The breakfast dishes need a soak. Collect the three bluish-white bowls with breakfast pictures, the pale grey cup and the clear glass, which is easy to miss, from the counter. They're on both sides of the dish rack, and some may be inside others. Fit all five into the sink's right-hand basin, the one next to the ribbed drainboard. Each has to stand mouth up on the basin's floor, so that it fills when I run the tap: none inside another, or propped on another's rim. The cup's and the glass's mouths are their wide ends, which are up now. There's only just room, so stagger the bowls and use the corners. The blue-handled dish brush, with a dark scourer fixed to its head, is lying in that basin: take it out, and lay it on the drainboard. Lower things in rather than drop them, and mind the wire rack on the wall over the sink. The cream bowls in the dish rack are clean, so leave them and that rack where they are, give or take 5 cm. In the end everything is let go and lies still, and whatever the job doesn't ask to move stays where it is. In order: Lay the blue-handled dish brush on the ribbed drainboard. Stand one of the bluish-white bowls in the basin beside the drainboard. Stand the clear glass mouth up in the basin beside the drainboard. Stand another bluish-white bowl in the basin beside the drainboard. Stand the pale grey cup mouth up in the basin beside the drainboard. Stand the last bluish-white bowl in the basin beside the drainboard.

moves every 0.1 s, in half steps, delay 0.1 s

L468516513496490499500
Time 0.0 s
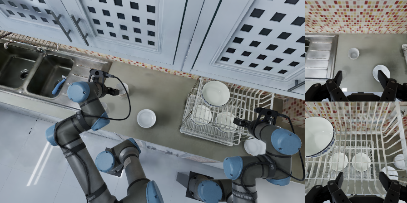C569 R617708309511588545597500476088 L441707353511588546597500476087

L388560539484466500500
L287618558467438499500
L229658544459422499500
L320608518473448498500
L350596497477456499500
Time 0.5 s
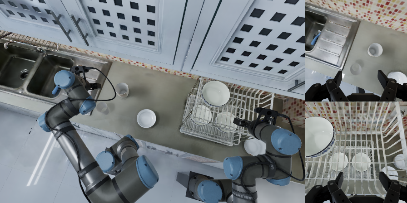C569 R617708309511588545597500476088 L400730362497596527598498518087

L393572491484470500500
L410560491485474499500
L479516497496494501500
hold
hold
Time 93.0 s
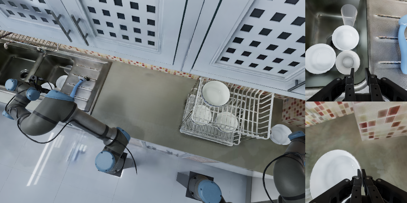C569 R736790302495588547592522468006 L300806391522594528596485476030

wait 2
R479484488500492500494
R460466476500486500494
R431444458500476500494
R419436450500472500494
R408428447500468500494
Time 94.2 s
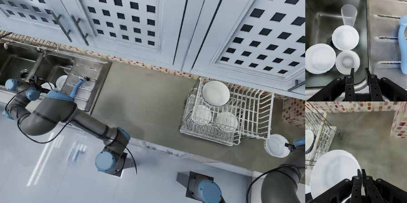C569 R705765284478588542598521505006 L300806391522594528596485476030

R410428446500470500494
R410430446500468500494
R410430444498468500494
R410430444498468500494
R411428448500470500494
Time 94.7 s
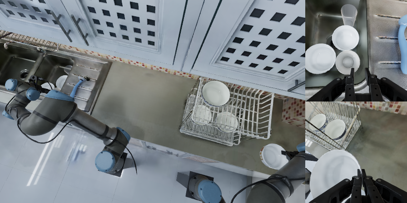C569 R684748271468588534593522529006 L300806391522594528596485476030

R410426455500472498494
R404428466500478500494
R402426475500482500494
R400426492500490500494
R400426504
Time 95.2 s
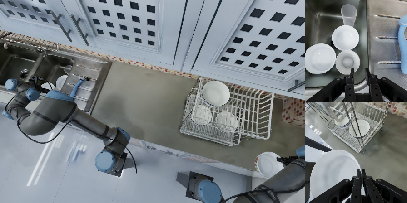C569 R662731264463588529587522545006 L300806391522594528596485476030

R400428518500504500494
R401430524500508500494
R400430530500510500494
R400430530500510500494
R400430530500510500494
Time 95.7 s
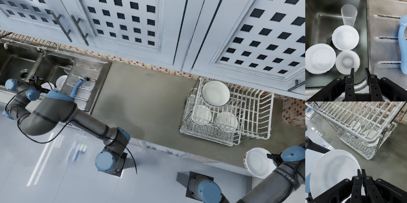C569 R639714269465589531589521540006 L300806391522594528596485476030

R402430530500510500494
R402428530500510500494
R402428530500510500494
R400428530500510500494
R402430530500510500494
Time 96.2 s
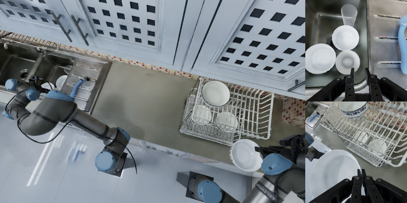C569 R617697276468589533592521532006 L300806391522594528596485476030

R402428530500510500494
R402428530500510500494
R402428530500510500494
R402428530500510500494
R402428530500510500494
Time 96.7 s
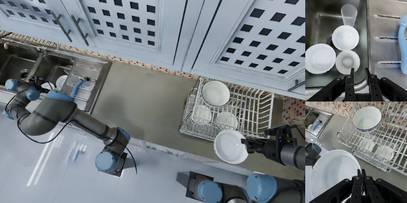C569 R594681283470589536594522525006 L300806391522594528596485476030

R401428532500510500494
R403428532500510500494
R404430530500510500494
R421444524500508500494
R435456521
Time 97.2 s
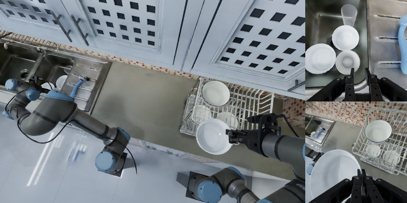C569 R572665290473589538596522518006 L300806391522594528596485476030

R466476512
R485490505
hold
hold
R493506508500502500494
R477520528498506500494
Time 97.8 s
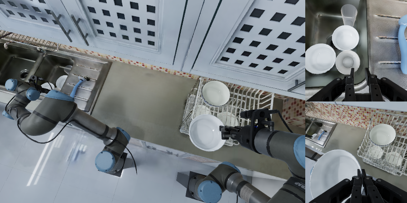C569 R568662291473589538596522517006 L300806391522594528596485476030

R451542558496510499494
R427568584493514497494
R402596602493518497494
R383622610491524498494
R367648610491526498494
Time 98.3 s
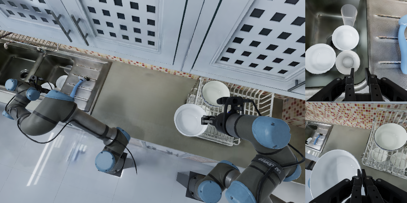C569 R550678310479590537598521504006 L300806391522594528596485476030

R357674602493528495494
R355696586495530495494
R359714566497532495494
R370724543499532496494
R385730519502532498494
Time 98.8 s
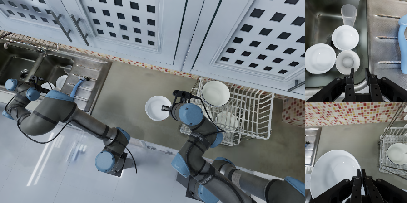C569 R518723328491592537596518479006 L300806391522594528596485476030

R405726499503532497494
R426716482506530499494
R448700471506526499494
R469680464508524500494
R487656460508522500494
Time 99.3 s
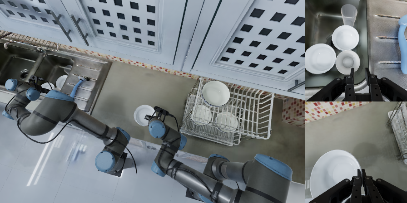C569 R502771325501591542589518459006 L300806391522594528596485476030

R500628461508520500494
R507600466506516501494
R509572475504510501494
R507544484504506501494
R503520493
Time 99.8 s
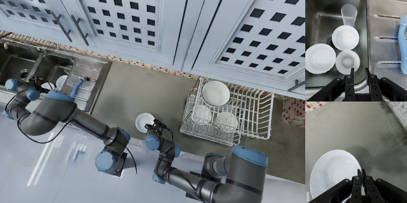C569 R503793318505589546584522450006 L300806391522594528596485476030

R502506498
hold
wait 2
R502512500
R502524500
R502534500
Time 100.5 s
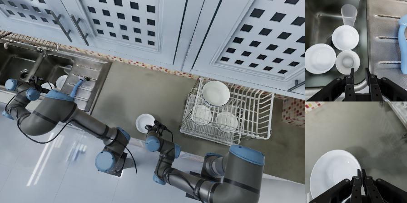C569 R503795318505588547583522449006 L300806391522594528596485476030

R500524500
R500520500
R500520500
R502520500
R502514500
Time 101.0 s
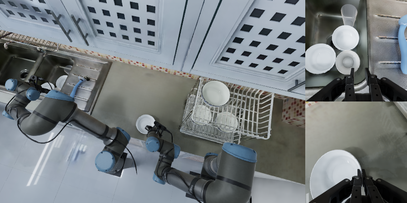C569 R503800318505588547583522449006 L300806391522594528596485476030

R502510500
R500510500
R500508500498500500526
R500504500498500500526
R502502500498500500526
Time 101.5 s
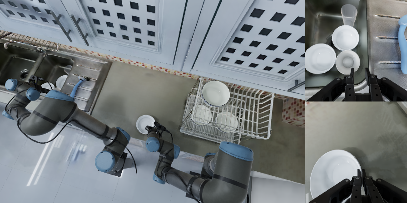C569 R503802317505589546583522449017 L300806391522594528596485476030

R500500500500500500515
R503474493
R505448487
R516416470500490500500
R525406457500480500500
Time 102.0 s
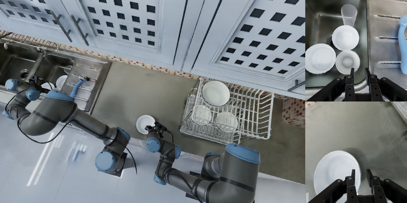C569 R504794315505589546584521450032 L300806391522594528596485476030

R538406442500468498500
R543414437500464498500
R549416434500460498500
R549416436500458500500
R549416436500458498500
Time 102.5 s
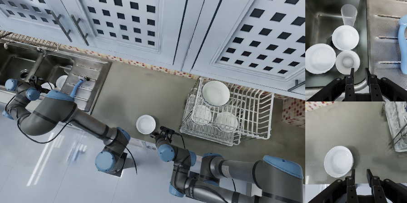C569 R514773301492589545595521476032 L300806391522594528596485476030

R547418434498458498500
R547416434498458498500
R547414434498458500500
R547416436500460500500
R545416437500460500500
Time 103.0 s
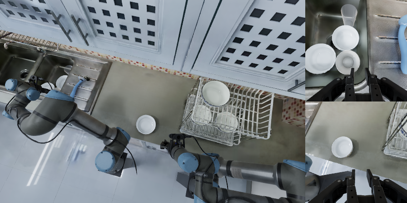C569 R525754287479589540598519508032 L300806391522594528596485476030

R537430447500468500500
R529444457500474500500
R516472478500486498500
R506488490500494500500
hold
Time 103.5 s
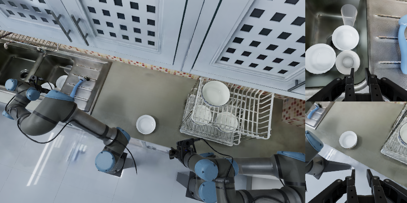C569 R531744278473590535595519525032 L300806391522594528596485476030

hold
hold
hold
L520496508500504500500
L572482529500510500500
L650462559500522500500
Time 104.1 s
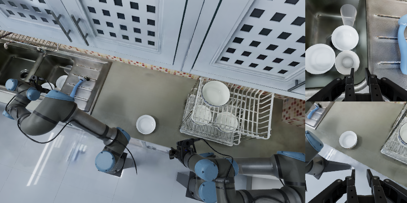C569 R531743278472589535595519525032 L304806393523594527595484473030

L730442576500532500500
L800434570498542498500
L710454539498530498500
L738454519498534500500
L795456492498542498500
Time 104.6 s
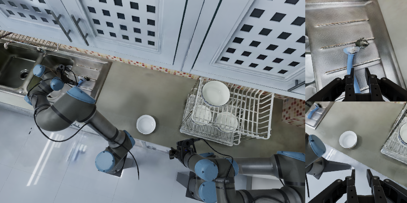C569 R531743278473589535595519525032 L354795405530594519586483452030

L760460489500536500500
L754466456500538500500
L790472411498544498500
L755474421498540498500
L724486391498536500500
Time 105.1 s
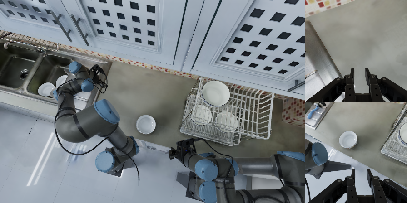C569 R531743278472589535595519525032 L424787392535593506563481425030

L728498355498542500500
L698496370498536500500
L655502369498532500500
L645512351498532500500
L667518311498540500500
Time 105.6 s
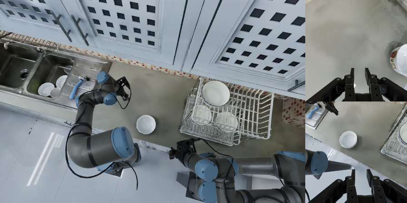C569 R531743278472589535595519525032 L465788361535593494540479411030

L609518353500530500500
L561512406500520500500
L526504459500510500500
L506500490
hold
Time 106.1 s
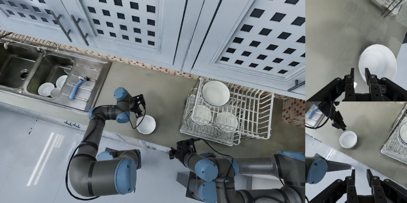C569 R531743278472589535595519525032 L480790341534593488527478406030

hold
hold
L506508501
L515518501
L520526500
L520528498
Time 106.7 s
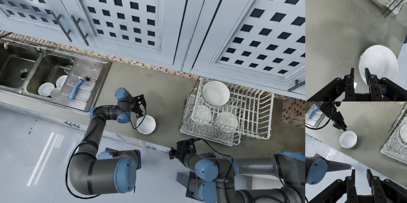C569 R531743278472589535595519525032 L482793341534593488527479406030

L518524498
L514528497
L509530496
L507532492
L505524493
